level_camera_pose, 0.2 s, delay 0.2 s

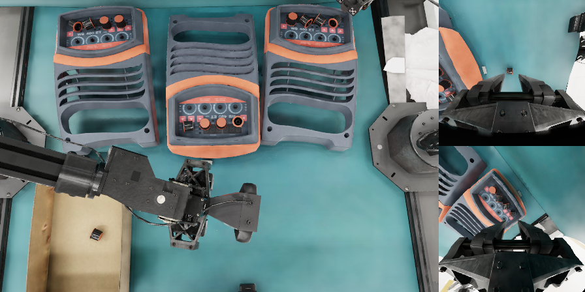R 270 517 403, -10 99 10, 67 -1 74, 31. L -35 613 5, 11 99 -1, -14 0 -99, 34. Camera 675, 1 98 20, 100 -1 0
R567629351490599510567499574031 L491653251511599499486500401034

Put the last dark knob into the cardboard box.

L492652252513599498486500401035
